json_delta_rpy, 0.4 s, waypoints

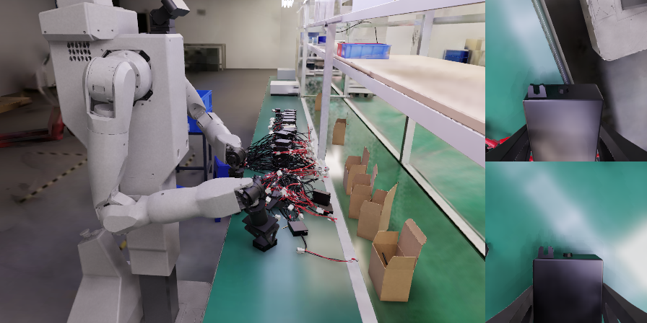R 445 -152 28, 22 27 -94, 77 -64 0, 53. L 318 91 22, -1 0 -100, -94 33 1, 53. Base. Head 0 54. Camera 470 -1194 685, -9 93 -34, 100 10 0

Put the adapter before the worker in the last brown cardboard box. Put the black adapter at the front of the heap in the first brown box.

{"right": {"position": {"x": 4.3, "y": -4.4, "z": 63.8}, "rotation": {"roll": -0.9, "pitch": -2.7, "yaw": 4.7}, "grip": 0.14}, "left": {"position": {"x": 20.9, "y": 0.7, "z": 82.8}, "rotation": {"roll": -1.8, "pitch": -4.3, "yaw": 0.7}, "grip": 0.14}, "base": {"forward": -0.3, "left": 0.0, "turn_left": 0.0}}
